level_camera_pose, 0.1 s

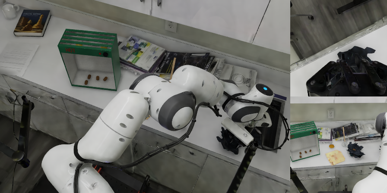R 410 1114 561, -9 99 -15, -62 6 78, 31. Camera 1227, 0 80 60, 100 0 0
R603779390491599485438506578031

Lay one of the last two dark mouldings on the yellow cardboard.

R602777388491598482437508577000
